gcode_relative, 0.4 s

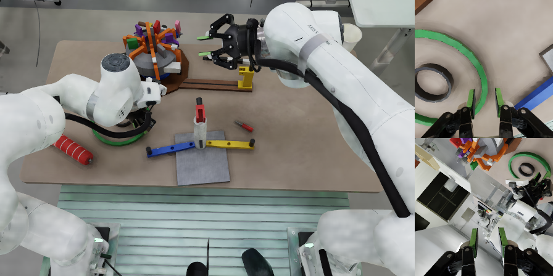R 449 14 355, 23 86 -46, -78 -12 -61, 31. L 362 221 47, 0 -1 -100, -52 -85 1, 35. Camera -150 0 1036, 44 0 -90, 2 -100 1

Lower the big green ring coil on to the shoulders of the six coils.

T1 G91 G1 X0.0 Y0.0 Z0.0 A0.0 B0.0 C0.0 S31.1
T2 G91 G1 X-0.3 Y-0.3 Z-16.1 A0.0 B-0.1 C0.0 S35.5
